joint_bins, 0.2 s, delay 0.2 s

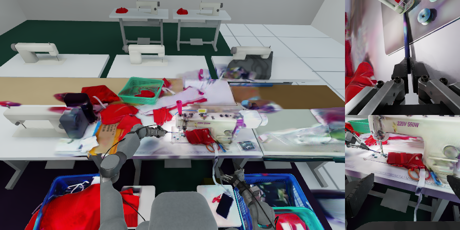R joints -100 62 72 134 40 -30 -25, 422 -322 175, 93 26 -25, 28 -96 3, 100. L joints -17 -72 67 -34 -25 -21 35, 795 35 17, 49 -61 -62, -74 9 -67, 4. Camera -61 33 1108, 69 -3 -72, -2 -100 2

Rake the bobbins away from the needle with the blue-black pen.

128 128 128 128 128 128 128 255 127 140 129 105 130 135 125 0
